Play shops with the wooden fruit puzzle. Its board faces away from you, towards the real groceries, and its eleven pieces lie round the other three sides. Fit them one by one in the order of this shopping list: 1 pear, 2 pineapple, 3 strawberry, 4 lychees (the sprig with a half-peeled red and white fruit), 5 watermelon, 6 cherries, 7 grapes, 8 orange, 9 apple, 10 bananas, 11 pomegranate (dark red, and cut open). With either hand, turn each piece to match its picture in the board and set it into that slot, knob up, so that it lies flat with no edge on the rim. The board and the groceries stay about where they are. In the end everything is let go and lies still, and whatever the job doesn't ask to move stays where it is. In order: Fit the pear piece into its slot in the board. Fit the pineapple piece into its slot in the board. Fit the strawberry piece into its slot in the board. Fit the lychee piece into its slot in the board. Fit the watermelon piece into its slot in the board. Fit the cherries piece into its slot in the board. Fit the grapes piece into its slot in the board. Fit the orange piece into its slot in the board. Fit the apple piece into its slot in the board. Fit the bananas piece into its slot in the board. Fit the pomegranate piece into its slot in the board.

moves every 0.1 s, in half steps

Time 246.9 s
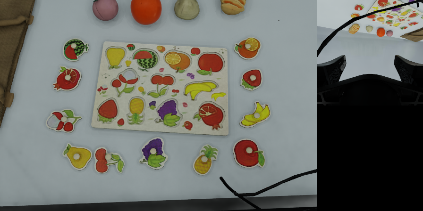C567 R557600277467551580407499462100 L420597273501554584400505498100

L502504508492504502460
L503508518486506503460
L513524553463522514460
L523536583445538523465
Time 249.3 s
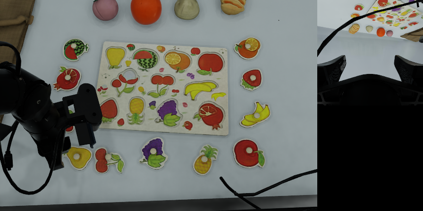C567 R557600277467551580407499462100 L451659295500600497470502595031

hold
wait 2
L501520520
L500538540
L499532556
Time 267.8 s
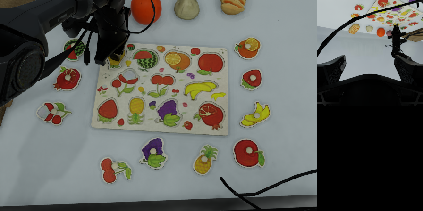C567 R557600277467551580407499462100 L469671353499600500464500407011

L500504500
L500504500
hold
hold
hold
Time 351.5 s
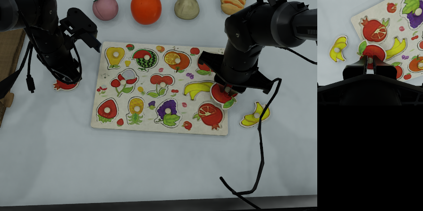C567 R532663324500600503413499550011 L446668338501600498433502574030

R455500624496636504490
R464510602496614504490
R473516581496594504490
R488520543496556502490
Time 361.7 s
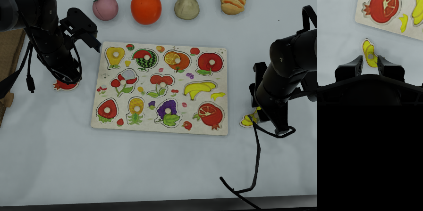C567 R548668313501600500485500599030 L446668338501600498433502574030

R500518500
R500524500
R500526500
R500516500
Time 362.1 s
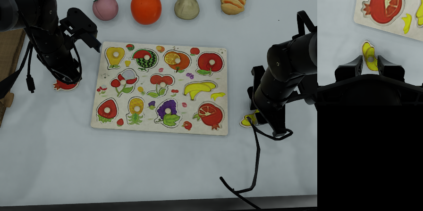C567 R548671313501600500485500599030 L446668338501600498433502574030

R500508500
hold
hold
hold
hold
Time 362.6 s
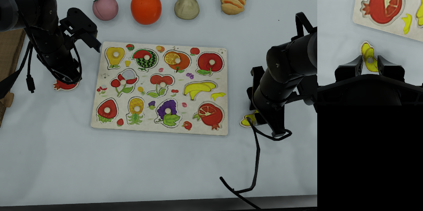C567 R548672313501600501485499599030 L446668338501600498433502574030

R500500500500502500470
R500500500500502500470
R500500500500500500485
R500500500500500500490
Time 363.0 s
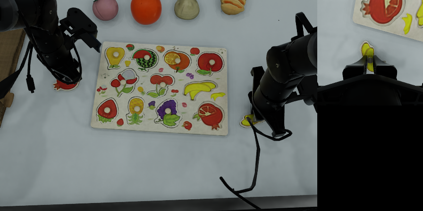C567 R548672313501600501484499599011 L446668338501600498433502574030

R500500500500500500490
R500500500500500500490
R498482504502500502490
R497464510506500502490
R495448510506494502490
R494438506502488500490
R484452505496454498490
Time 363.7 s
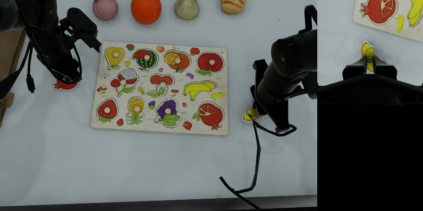C567 R547666314500600503481497598011 L446668338501600498433502574030

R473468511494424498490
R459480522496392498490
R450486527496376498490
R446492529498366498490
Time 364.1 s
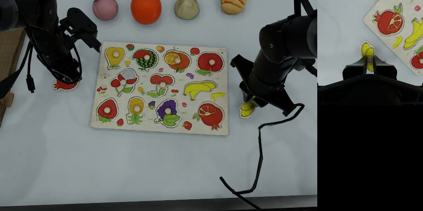C567 R543663318500600501431499572011 L446668338501600498433502574030

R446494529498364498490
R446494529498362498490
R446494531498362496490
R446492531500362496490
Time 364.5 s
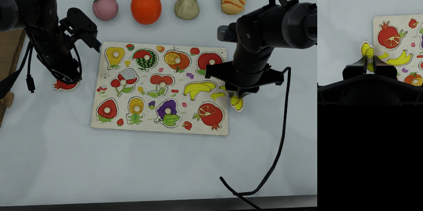C567 R536663323500600500400500505011 L446668338501600498433502574030

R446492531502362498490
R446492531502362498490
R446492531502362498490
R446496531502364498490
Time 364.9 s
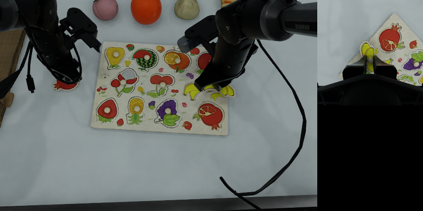C567 R530663328499600500418500443011 L446668338501600498433502574030

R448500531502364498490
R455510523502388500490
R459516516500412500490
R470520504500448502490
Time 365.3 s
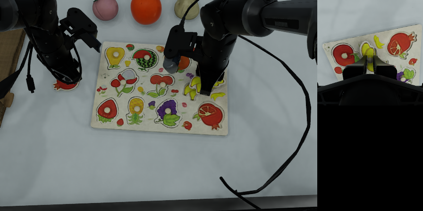C567 R524667333500600499474499404011 L446668338501600498433502574030

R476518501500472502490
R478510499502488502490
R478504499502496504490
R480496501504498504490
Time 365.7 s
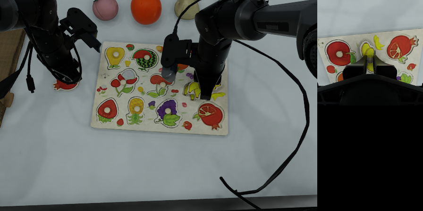C567 R523669332501600498481498402011 L446668338501600498433502574030

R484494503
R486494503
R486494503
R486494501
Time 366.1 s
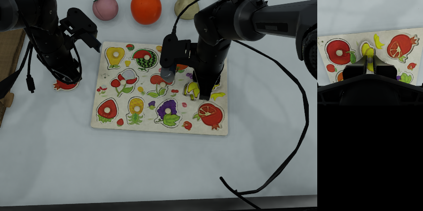C567 R522669332500600498481498402011 L446668338501600498433502574030

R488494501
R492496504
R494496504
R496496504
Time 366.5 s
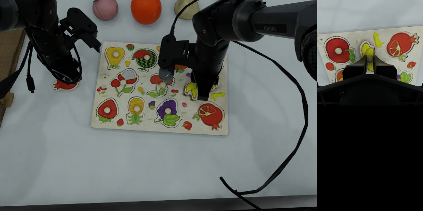C567 R521669332500600499482499402011 L446668338501600498433502574030

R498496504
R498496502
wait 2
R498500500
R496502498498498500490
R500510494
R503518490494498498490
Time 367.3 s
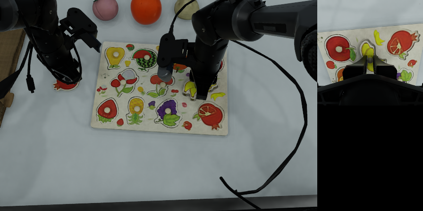C567 R520669333499600499481499402011 L446668338501600498433502574030

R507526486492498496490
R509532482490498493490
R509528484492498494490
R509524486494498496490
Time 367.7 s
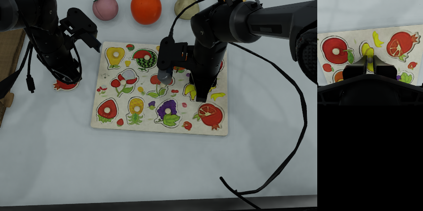C567 R520671332500600497481497402011 L446668338501600498433502574030

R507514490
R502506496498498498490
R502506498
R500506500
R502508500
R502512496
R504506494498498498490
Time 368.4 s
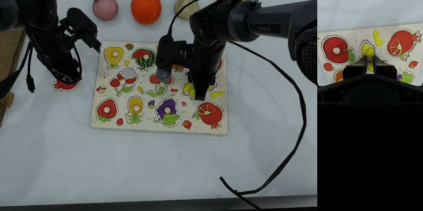C567 R520671333499600498482498402011 L446668338501600498433502574030

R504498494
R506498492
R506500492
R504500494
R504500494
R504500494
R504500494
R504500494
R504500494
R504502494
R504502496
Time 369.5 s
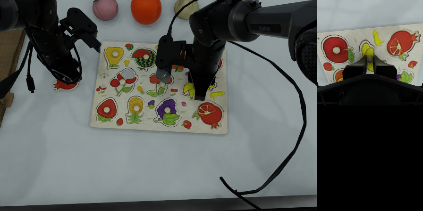C567 R520671333499600498482498402011 L446668338501600498433502574030

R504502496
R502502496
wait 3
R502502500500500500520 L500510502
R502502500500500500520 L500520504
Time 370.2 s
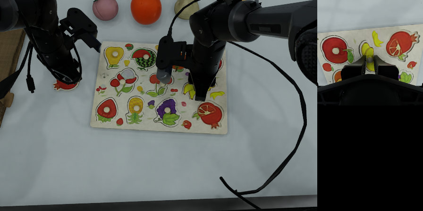C567 R520671332500600497482497402022 L446668338501600497433502574030

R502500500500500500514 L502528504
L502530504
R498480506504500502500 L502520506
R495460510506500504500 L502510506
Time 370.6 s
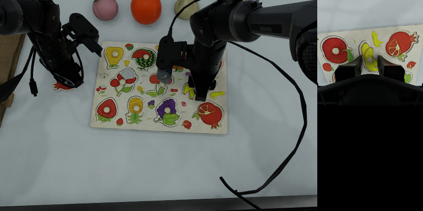C567 R520670332499600498482498402030 L446672338500600497433503574030

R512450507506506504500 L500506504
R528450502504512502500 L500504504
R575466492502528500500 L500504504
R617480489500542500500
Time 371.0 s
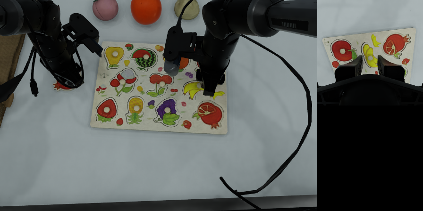C567 R526662331498600500476499403030 L447672338501600497433502574030

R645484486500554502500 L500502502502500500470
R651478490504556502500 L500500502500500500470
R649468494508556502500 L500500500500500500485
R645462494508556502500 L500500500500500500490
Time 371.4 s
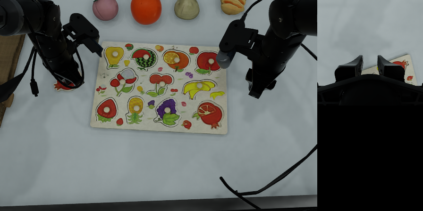C567 R551658327499600500449499414030 L447672338501600498433502574011

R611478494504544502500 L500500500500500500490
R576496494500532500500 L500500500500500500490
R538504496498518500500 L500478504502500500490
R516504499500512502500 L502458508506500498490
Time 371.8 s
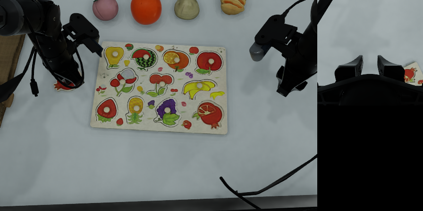C567 R563656325499600500436499423030 L447672339501600498433502574011

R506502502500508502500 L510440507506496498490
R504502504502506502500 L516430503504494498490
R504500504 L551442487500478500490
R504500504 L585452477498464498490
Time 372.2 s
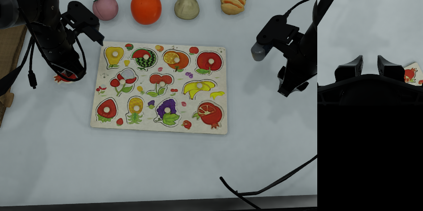C567 R564656325499600499435499424030 L451664339501600500428501569011

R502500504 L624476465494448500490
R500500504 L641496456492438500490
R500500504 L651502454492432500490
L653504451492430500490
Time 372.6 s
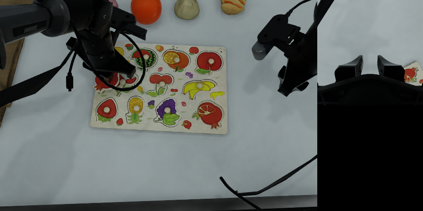C567 R564656325499600500434499424030 L469663335501600499412501547011

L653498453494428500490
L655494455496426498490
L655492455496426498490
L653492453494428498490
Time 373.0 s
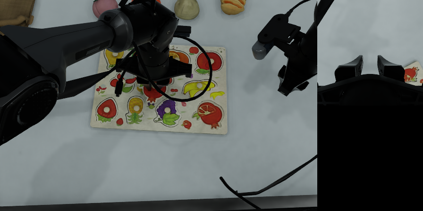C567 R564656325499600500434499425030 L497663329502600500400502505011

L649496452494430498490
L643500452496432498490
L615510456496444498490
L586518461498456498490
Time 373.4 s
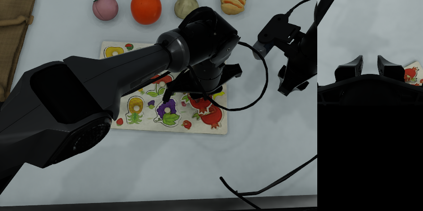C567 R564656325499600500434499425030 L518664324504600501404504473011

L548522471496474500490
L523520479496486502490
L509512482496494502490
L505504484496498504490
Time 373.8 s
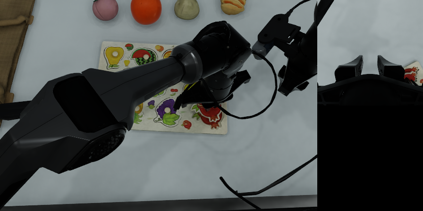C567 R564656325499600500434499425030 L523669321503600500407503462011

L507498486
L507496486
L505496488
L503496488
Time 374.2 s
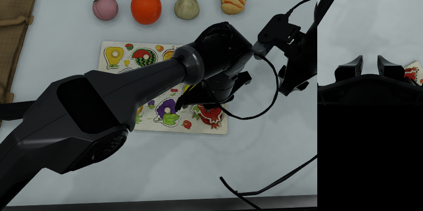C567 R564656325499600500434499425030 L523669321502600500407502462011

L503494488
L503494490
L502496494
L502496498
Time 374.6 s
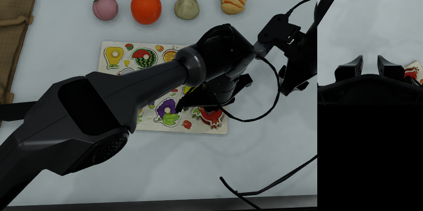C567 R564656325499600500434499425030 L523669319501600499407501462011

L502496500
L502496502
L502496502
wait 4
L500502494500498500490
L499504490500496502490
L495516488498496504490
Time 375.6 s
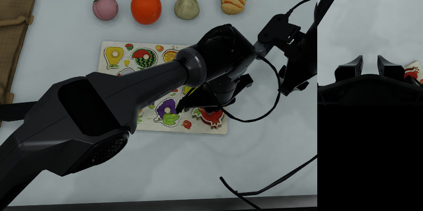C567 R564656325499600500434499425030 L523669319501600498408500461011

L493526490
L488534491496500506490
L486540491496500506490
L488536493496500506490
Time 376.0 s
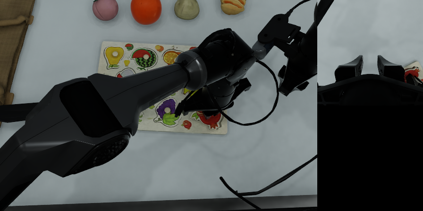C567 R564656325499600500434499425030 L522671318500600497408498461011

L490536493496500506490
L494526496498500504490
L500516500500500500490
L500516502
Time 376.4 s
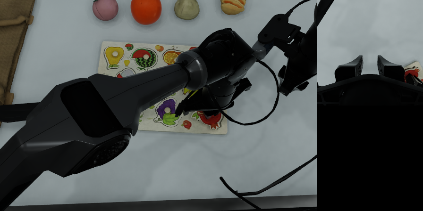C567 R564656325499600500434499425030 L523671318500600497408498461011

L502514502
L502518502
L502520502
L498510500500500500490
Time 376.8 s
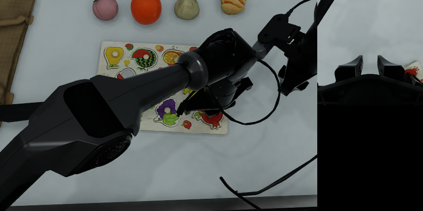C567 R564656325499600500434499425030 L524671318500600498408499461011

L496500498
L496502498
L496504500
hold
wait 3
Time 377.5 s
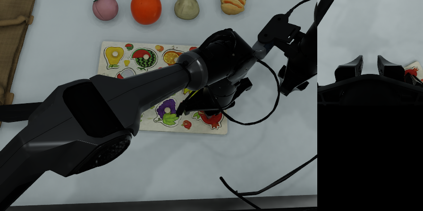C567 R564656325499600500434499425030 L523671318500600497408499461011

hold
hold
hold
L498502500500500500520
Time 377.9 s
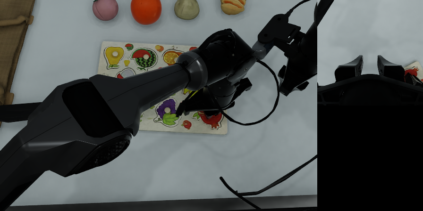C567 R564656325499600500434499425030 L523671318500600497408499461014

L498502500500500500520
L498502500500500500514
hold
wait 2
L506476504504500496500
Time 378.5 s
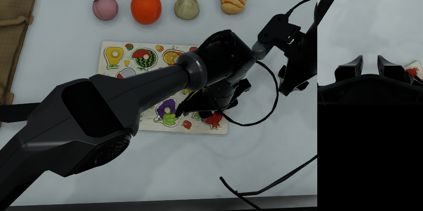C567 R564656325499600500434499425030 L523671318500600497408499461030

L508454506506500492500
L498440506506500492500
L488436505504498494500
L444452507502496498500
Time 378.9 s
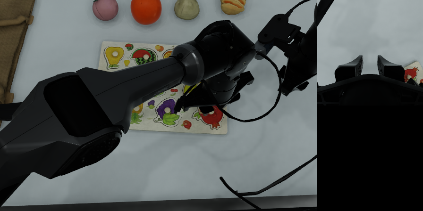C567 R564656325499600500434499425030 L522663318503600499408503460030

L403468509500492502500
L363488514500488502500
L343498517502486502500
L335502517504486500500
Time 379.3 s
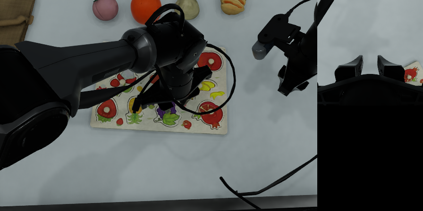C567 R564656325499600500434499425030 L499660318501600498411500454030

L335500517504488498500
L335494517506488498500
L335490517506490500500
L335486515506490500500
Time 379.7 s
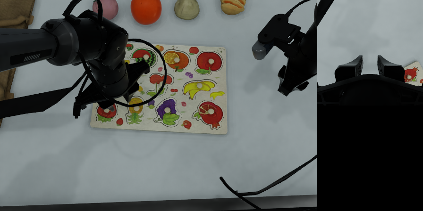C567 R564656325499600500434499425030 L471659319502600499416502446030

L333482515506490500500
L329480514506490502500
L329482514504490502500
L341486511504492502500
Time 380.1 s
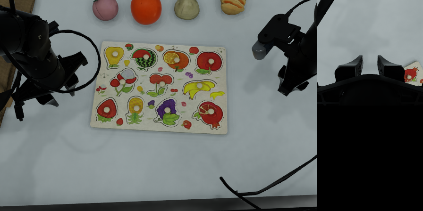C567 R564656325499600500434499425030 L446656321503600501421503439030

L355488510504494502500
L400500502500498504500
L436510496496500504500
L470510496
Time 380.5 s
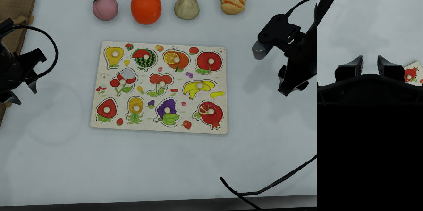C567 R564656325499600500434499425030 L427655322502600502424503436030

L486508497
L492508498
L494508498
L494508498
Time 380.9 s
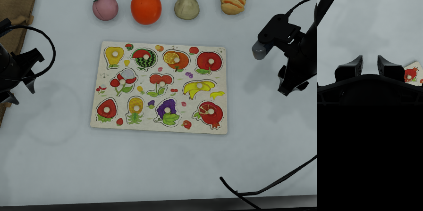C567 R564656325499600500434499425030 L426655322502600502423503436030

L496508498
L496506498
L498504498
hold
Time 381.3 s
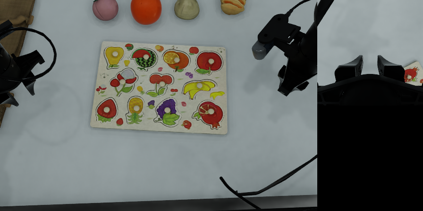C567 R564656325499600500434499425030 L426656321502600500423501437030

hold
hold
hold
hold
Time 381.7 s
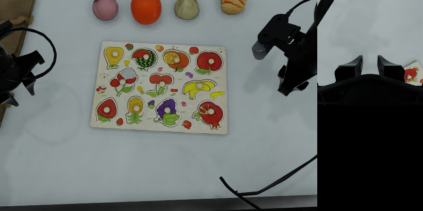C567 R564656325499600500434499425030 L426657321502600500423501437030

hold
hold
hold
hold
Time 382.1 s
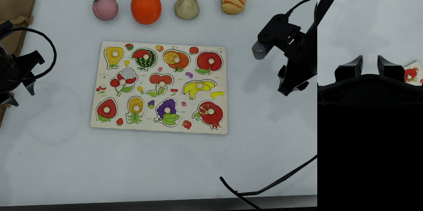C567 R564656325499600500434499425030 L426657321502600500423501437030

hold
hold
hold
hold
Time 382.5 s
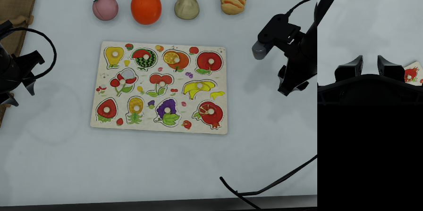C567 R564656325499600500434499425030 L426657321502600500423501437030

done
